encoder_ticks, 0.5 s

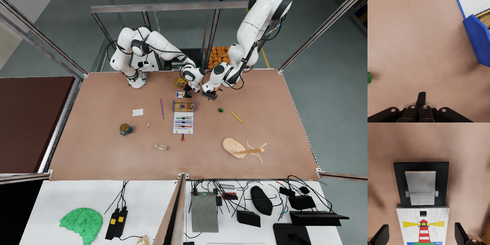R joints 75 42 0 -92 -6 109 -9, 164 17 28, -2 -43 -90, 100 -4 0, 89. L joints -38 -11 -4 -154 1 142 -16, 299 259 138, 0 0 -100, -45 -89 0, 0. Camera 859 38 1039, -33 -2 -94, 0 100 -2
2901,2527,2051,1007,1982,3284,1940,89,1613,1922,2002,292,2058,3669,1862,0

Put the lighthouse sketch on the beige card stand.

2900,2547,2050,1008,1984,3305,1944,89,1613,1922,2002,292,2058,3669,1862,0
